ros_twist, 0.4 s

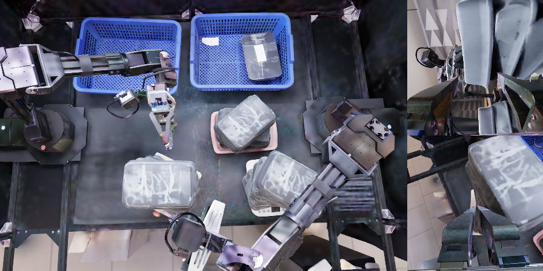R -268 53 290, 33 75 -58, 91 -40 0, 0. L -88 67 278, -100 -3 0, 0 -1 -100, 59. Camera -208 -14 952, 20 -1 -98, -3 -100 1

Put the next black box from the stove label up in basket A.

right_twist: {linear: {x: 0.000, y: 0.000, z: -0.001}, angular: {x: 0.00, y: 0.00, z: 0.00}}
right_gripper: {position: 0.000}
left_twist: {linear: {x: -0.011, y: 0.001, z: 0.001}, angular: {x: 0.00, y: 0.00, z: 0.00}}
left_gripper: {position: 0.060}
